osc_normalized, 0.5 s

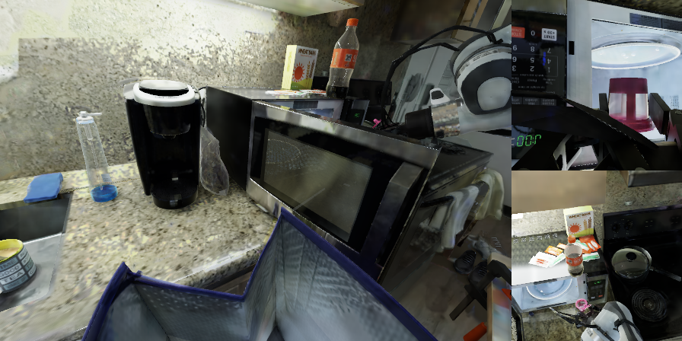R 551 -119 197, 89 11 -43, -12 99 1, 43. Camera 338 583 365, 61 -66 -43, -71 -70 7

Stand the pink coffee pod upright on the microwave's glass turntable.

[0.134, 0.300, -0.167, -0.006, 0.007, -0.014, 0.94]
